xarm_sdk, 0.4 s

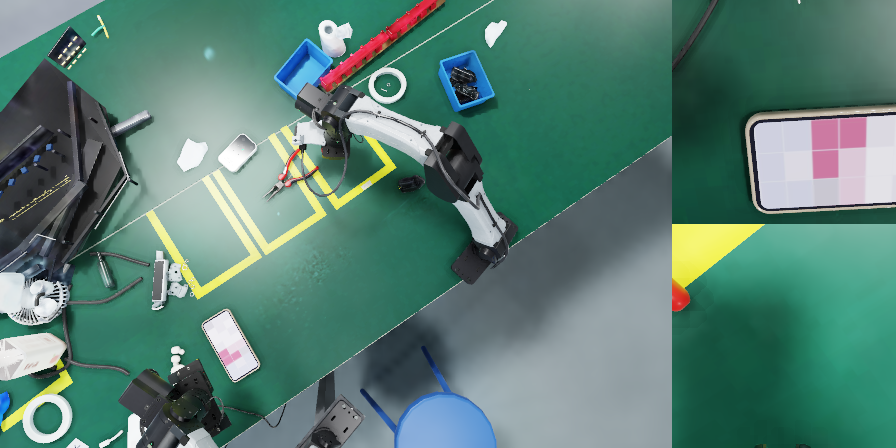R 459 -239 53, 4 7 -100, 65 -76 -3, 9. L 281 365 153, 3 9 -100, 95 -33 0, 97. Camera 240 18 1025, 9 -12 -99, -75 -66 1
right.set_servo_cartesian([458.6, -239.1, 52.9, -178.4, -4.1, 40.5])
right.set_gripper_position(76)
left.set_servo_cartesian([281.3, 365.2, 153.4, -179.8, -5.5, 70.9])
left.set_gripper_position(839)

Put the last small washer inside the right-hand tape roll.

right.set_servo_cartesian([478.9, -305.9, 83.2, -179.3, -8.6, 39.7])
right.set_gripper_position(0)
left.set_servo_cartesian([281.3, 365.2, 153.4, -179.8, -5.6, 70.9])
left.set_gripper_position(837)
